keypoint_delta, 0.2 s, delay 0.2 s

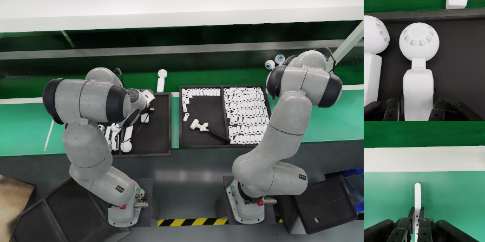R 638 1084 718, -1 100 0, 100 1 3, 10. L -239 1069 620, 0 95 31, 100 0 0, 42. Camera 1109, -2 89 46, 100 2 0

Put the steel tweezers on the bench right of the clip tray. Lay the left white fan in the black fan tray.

R500506500510501500490501500 L500504489460500501540501501
